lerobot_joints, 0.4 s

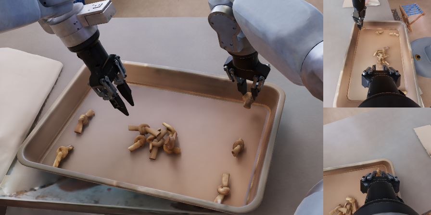R joints 24 64 -62 50 153 -35 68, 710 -251 58, 24 -11 -96, -43 -90 0, 20. L joints 139 87 -65 -36 -74 0 68, 644 13 87, -7 -35 -93, -98 20 0, 30. Camera 0 -198 705, 71 15 -69, 11 -99 -11
{"right_j1.pos": 24.3, "right_j2.pos": 64.4, "right_j3.pos": -62.2, "right_j4.pos": 49.5, "right_j5.pos": 153.1, "right_j6.pos": -35.3, "right_j7.pos": 68.0, "right_grip.pos": 20, "left_j1.pos": 139.1, "left_j2.pos": 87.1, "left_j3.pos": -65.2, "left_j4.pos": -36.5, "left_j5.pos": -74.2, "left_j6.pos": -0.4, "left_j7.pos": 68.2, "left_grip.pos": 29}

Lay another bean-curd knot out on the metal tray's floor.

{"right_j1.pos": 22.5, "right_j2.pos": 66.1, "right_j3.pos": -63.1, "right_j4.pos": 46.0, "right_j5.pos": 149.6, "right_j6.pos": -38.5, "right_j7.pos": 63.0, "right_grip.pos": 17, "left_j1.pos": 145.7, "left_j2.pos": 91.6, "left_j3.pos": -71.6, "left_j4.pos": -28.6, "left_j5.pos": -62.4, "left_j6.pos": -4.9, "left_j7.pos": 71.9, "left_grip.pos": 29}
